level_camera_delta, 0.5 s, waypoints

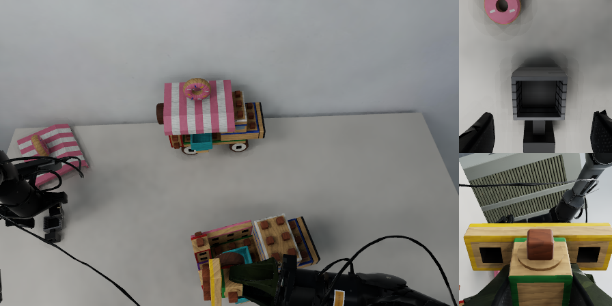R 12 551 121, -99 1 13, 2 -97 25, 31. L -419 745 300, 2 100 0, 96 -1 26, 60. Camera 800, 0 84 54, 100 0 0

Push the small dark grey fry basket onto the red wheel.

R500500500500500500469 L498536499500501501499
